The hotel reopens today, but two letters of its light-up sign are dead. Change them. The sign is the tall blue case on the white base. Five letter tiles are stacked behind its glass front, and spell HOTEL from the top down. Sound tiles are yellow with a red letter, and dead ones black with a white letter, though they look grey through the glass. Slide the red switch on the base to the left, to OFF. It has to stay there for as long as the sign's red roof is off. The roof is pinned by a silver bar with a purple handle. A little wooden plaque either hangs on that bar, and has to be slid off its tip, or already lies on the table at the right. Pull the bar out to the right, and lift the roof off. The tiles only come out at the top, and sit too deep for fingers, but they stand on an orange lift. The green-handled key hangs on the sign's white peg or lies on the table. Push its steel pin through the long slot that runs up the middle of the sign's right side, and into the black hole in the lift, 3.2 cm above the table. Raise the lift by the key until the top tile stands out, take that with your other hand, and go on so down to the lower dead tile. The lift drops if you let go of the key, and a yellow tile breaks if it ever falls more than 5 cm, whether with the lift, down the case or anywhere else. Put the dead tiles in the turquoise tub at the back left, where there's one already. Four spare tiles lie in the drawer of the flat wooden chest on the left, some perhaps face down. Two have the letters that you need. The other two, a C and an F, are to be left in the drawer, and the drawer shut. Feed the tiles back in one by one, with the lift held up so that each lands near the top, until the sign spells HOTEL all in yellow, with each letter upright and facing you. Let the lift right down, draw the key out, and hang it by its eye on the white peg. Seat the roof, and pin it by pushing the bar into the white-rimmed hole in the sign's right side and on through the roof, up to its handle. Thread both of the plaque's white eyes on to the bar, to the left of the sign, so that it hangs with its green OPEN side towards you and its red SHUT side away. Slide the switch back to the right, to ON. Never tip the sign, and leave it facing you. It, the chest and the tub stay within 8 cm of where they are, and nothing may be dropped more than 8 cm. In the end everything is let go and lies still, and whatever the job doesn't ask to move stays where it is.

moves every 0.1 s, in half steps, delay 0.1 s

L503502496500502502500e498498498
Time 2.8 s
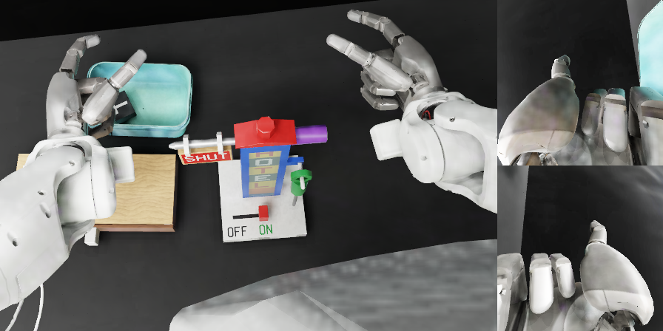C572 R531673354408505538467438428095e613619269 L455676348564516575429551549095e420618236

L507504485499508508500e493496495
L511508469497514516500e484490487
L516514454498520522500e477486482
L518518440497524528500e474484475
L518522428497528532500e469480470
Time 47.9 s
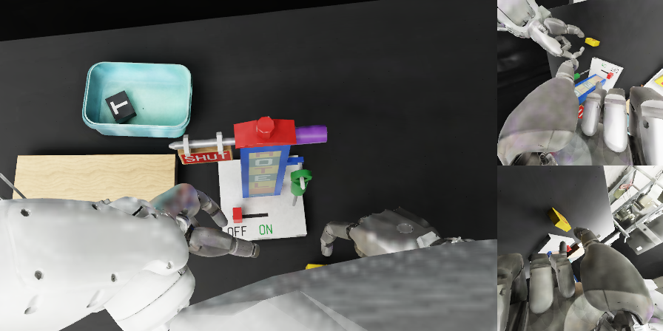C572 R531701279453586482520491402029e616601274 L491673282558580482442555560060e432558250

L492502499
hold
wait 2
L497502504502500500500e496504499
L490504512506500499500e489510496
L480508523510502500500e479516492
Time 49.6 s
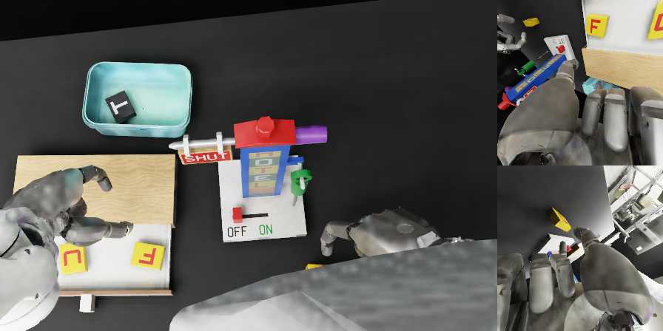C572 R531701279453586482520491402029e616601274 L447691294538592505447517583060e409578232

L387550458506508523500e470532448
L399546450504508523500e476526451
L413540451501506520500e481522456
L427532455499504516500e486516463
L446522462500504512500e491512472
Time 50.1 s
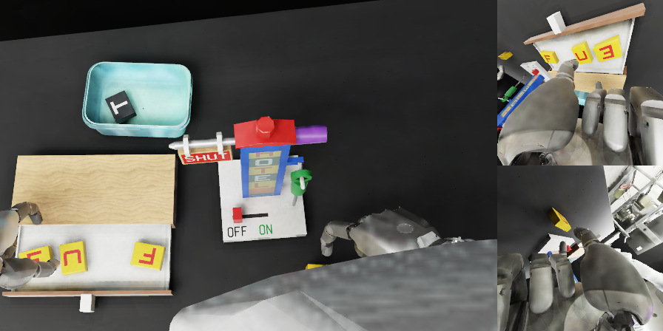C572 R531701279453586482520491402029e616601274 L421703281518598505452504587060e403585221

L470512477501502506500e495506483
L489504492e497504493
hold
hold
hold
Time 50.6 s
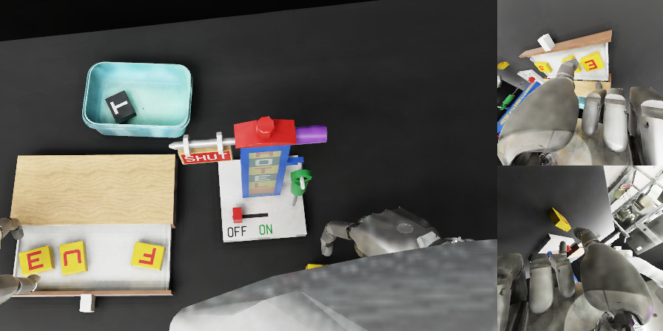C572 R531701279453586482520491402029e616601274 L418703279517598506452503588060e402587218

hold
L502506500506492491489
L506510501511482482489
L505516497511480482495
L505516497511482482500
L505522497506490489500
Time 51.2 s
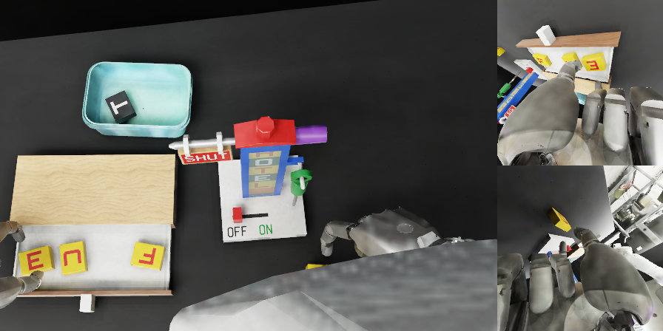C572 R531701279453586482520491402029e616601274 L419706280529594517441503581051e402591217

L501528496
L502516500
L502514500
L500520500
L502518498
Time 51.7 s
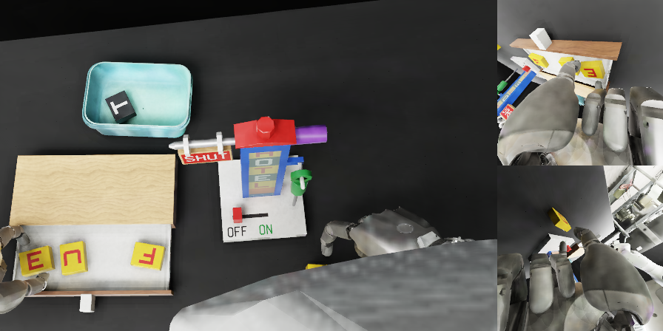C572 R531701279453586482520491402030e616601274 L419712279529594518440503580051e403595219

L502508500500500500479
L502500502500500500479
L500500500500500500493
hold
hold
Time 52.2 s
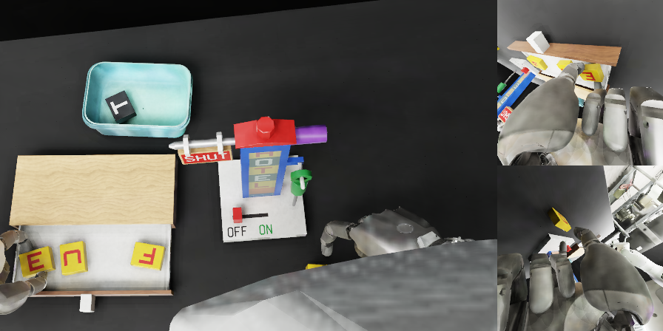C572 R531701279453586482520491402030e616601274 L419712279529594518440504580035e403595218

hold
L500460500
L500420500
L497442506e484468451
L497482506e494496479
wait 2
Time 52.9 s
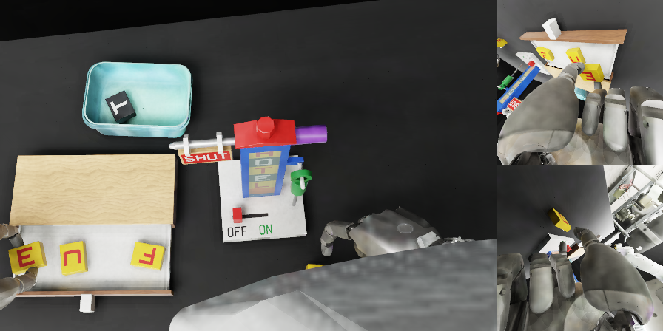C572 R531701279453586482520491402030e616601274 L420702279529594518440503580035e401590212

hold
L506502499e500502500
L526506500502506498500e502508502
L555508499503514496500e503516505
L584510498505522495500e503524507
L606510496508526491500e505534505
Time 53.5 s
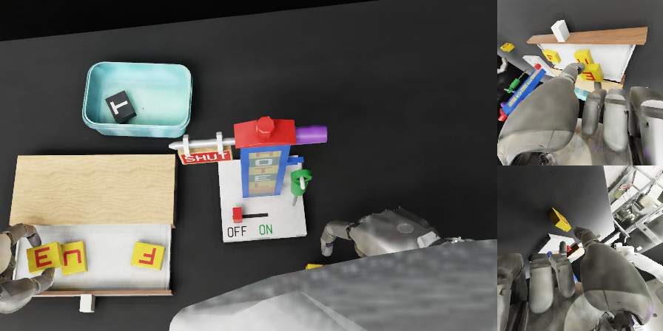C572 R531701279453586482520491402030e616601274 L434704280534592517451502587035e401595212

L623508493508526489500e508540503
L634502488510528488500e508546501
L641492483515528484500e509550495
L639484481517526483500e512554488
L635474480519524483500e513556482
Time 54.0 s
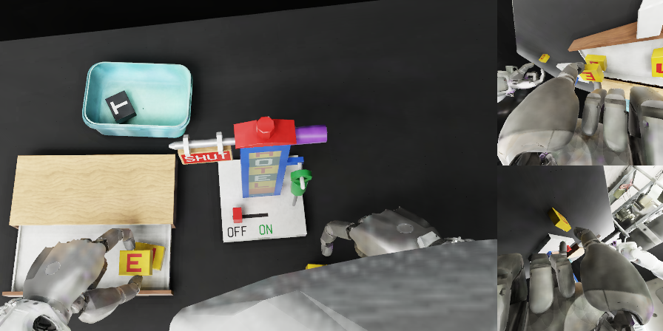C572 R531701279453586482520491402030e616601274 L470701277550584519474493596035e404606211

L625464479521520483500e514554476
L611456480523514482500e515552472
L594452484523510484500e516548466
L575452486523506486500e516542464
L557454489520502489500e514536464
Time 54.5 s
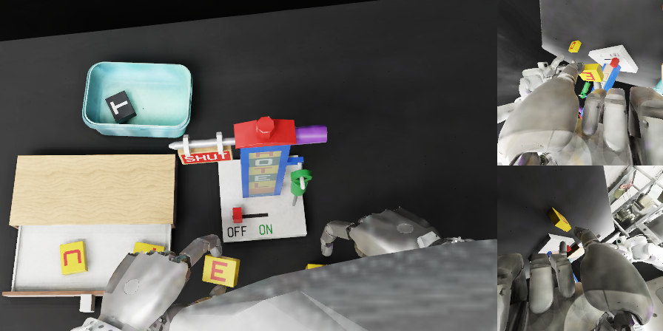C572 R531701279453586482520491402030e616601274 L495688274564571531483474595035e407618204

L542456493518500491500e512528466
L529466495515500492500e511522469
L517474497511498496500e508516477
L509486497505498497500e504508487
L504496499e503504494
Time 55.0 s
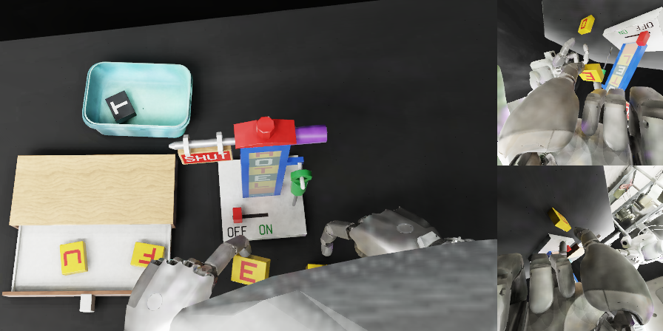C572 R531701279453586482520491402030e616601274 L500681273566564538481466592035e409623198

hold
hold
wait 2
R490486500486510500500
R481472503472520499500
R479468503470522499500
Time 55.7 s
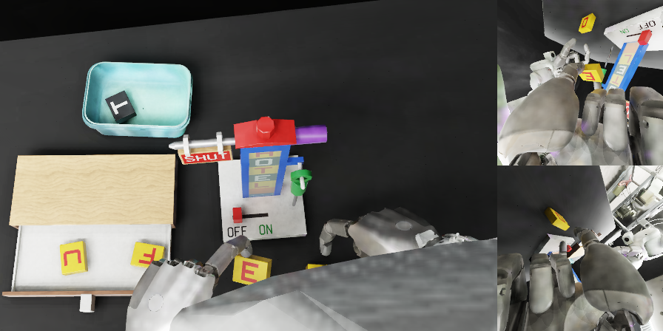C572 R528697279451584475510477403030e617600273 L500681273567564538481466592035e410623197

R479468503470520497500
R479468503470520497500
R479468503470522499500
R479470503468522499500e487476514
R479470503468522497500e481470517
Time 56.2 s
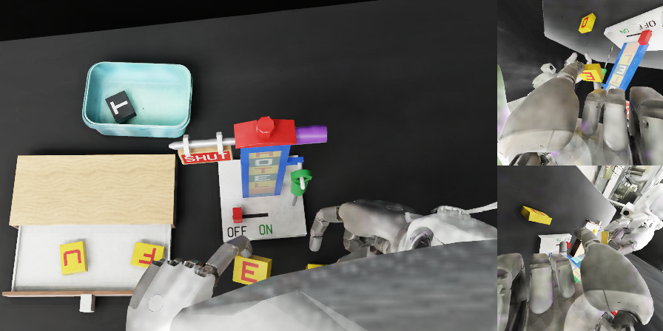C572 R524690279447576463492452413030e617597274 L500681273567564538481466592035e410623197

R477466504470520497500
R479468503470520499500
R479470503470522499500
R479470503470522497500e477468518
R480470501470520497500e470460521
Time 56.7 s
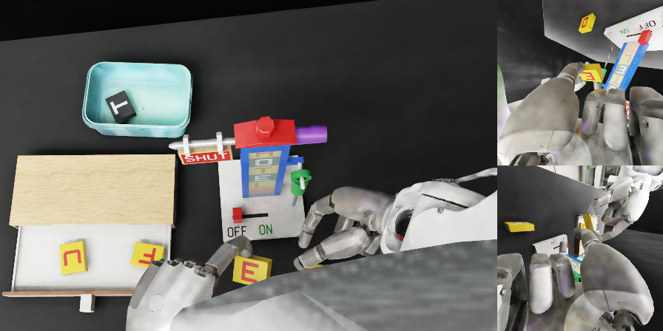C572 R518682279439565454474429434030e614592276 L500681273567564538481466592035e410623197

R477466506472520499500
R479470503468522499500
R479470503468522497500e480476511
R488482500482512499500e480474511
R496492501
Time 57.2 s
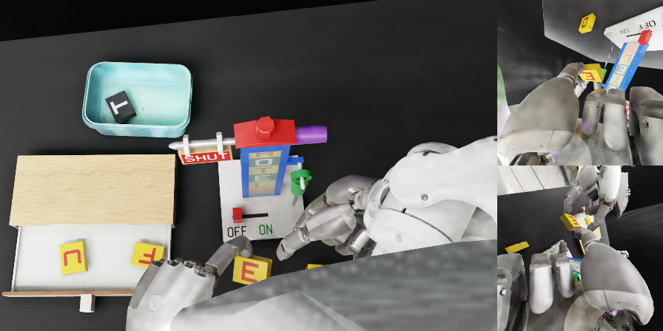C572 R513674281432554450464416459030e610587279 L500681273567564538481466592035e410623197

hold
hold
hold
R489508494500498498500e482498509
R465522480501498494500e445496525
R451532467501498492500e417494533
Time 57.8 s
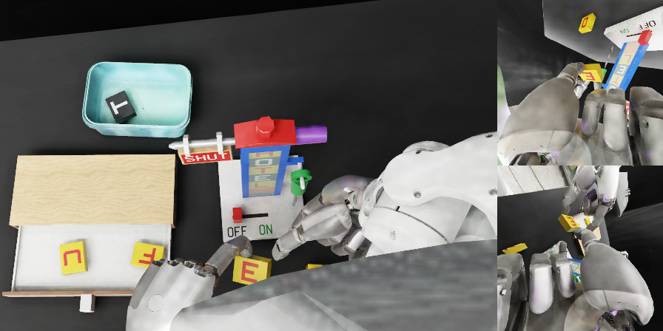C572 R510676279433555450462417459030e605585281 L500681273567564538481466592035e410623197

R460528471501496494500e429496524
R482512487e468498511
R496502497
hold
hold
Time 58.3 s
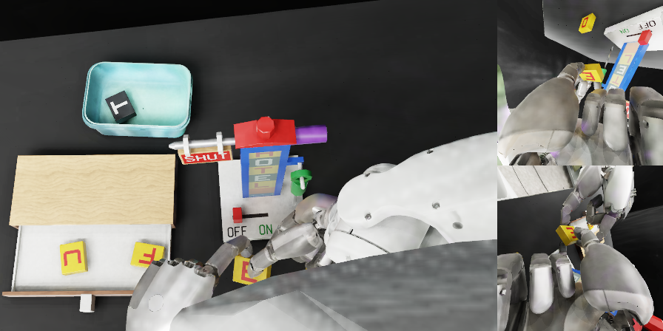C572 R505680275435557449461418458030e595585285 L500681273567564538481466592035e410623197

hold
R500500500500500500478
R500500500500500500478
R500500500500500500492
hold
hold
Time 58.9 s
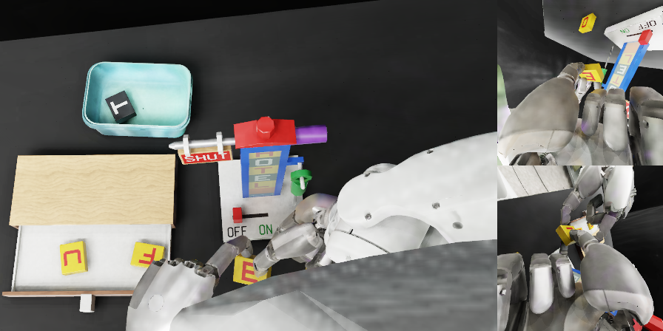C572 R505680275435557450461418458013e595585285 L500681273567564538481465592034e410623197

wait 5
L500500500500500500522
L500500500500500500522
L500500500500500500512
hold
hold
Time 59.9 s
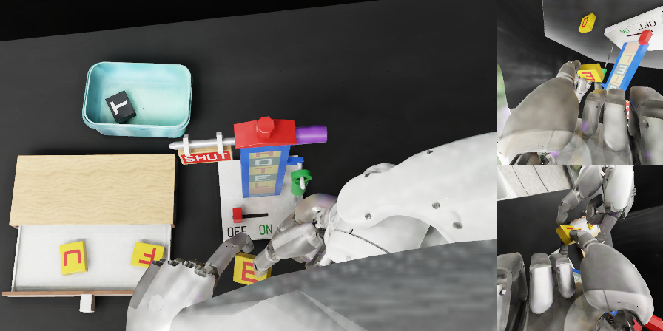C572 R505680275435557450461418458013e595585285 L500681273567564538481465592051e409622197

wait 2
L485486491
L470470483
L463466479
L463468479
L478482488
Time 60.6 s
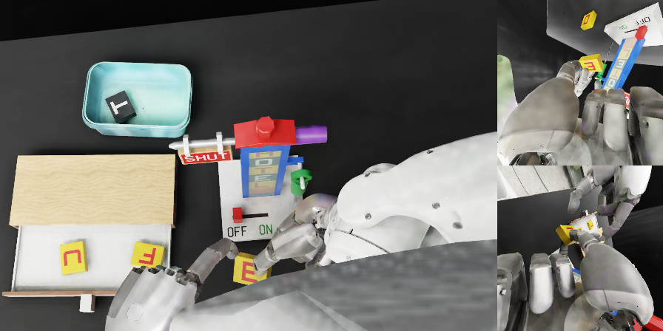C572 R505680275435557450461418458013e595585285 L494674269567564538481466592051e406616194

L492496497
hold
hold
R494510497511492504500 L490506498497500504464
R489520496523482510500 L483512495495502505464
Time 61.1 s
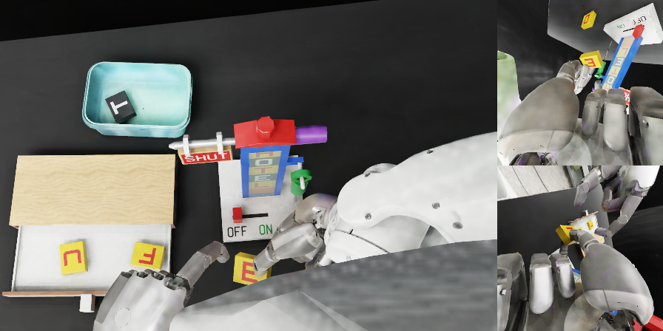C572 R504680275435558450463419454013e594585285 L492674269566565538481466592032e404613193

R487522492527478511500e464494508 L479516492495502505486
R487522494527478511500e462494508 L479518492495500507500
R485520495527476511500 L479516492495502507500
R487524494527478511500 L479516492495502507500
R487522494527478511500 L477516492493500507500
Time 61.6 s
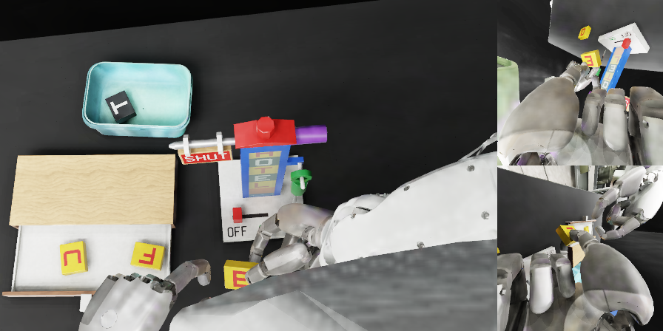C572 R501686274439564452484431429013e587586287 L487678267563570533484470594015e403609192

R487520494525478510500 L477518492493500507500
R493514495515486507500 L485512495
R493514495513488506500 L487512496497502504500
R490516496519484509500 L481514493495502505500
R491514494517486507500 L483512495495502505500
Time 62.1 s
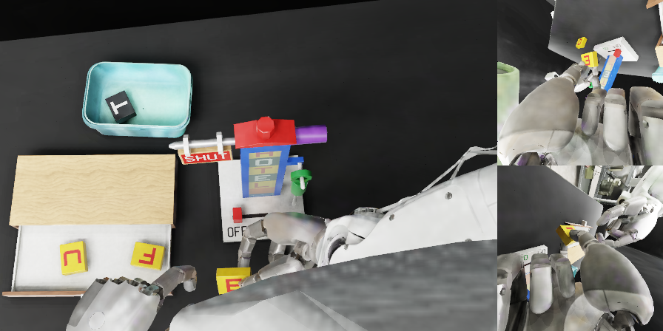C572 R498691273442567455501445416013e582589287 L482682265560575529486473595015e402607191

R492514497515488507500 L483514495495502505500
R490514496517486507500 L479516492495500507500
R491514494517486507500 L479516492493500507500
R491516494519484509500 L479516492493502507500
R490518496521484510500 L479516492495502507500
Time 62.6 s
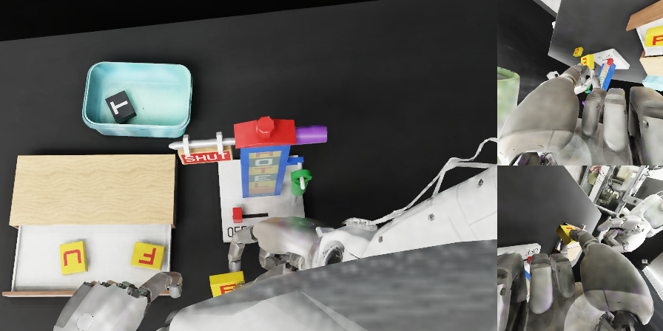C572 R496694272443571459516460410013e578593287 L477686263555580524489478597015e401605191

R490514496517486507500 L481514495495500505500
R493512495513488504500e502522498 L481516495495502505500
R494510497511490504500e509524497 L479516492495502505500
R496512499511492506500 L479516492493500507500
R494512499513490506500 L479518492493502507500
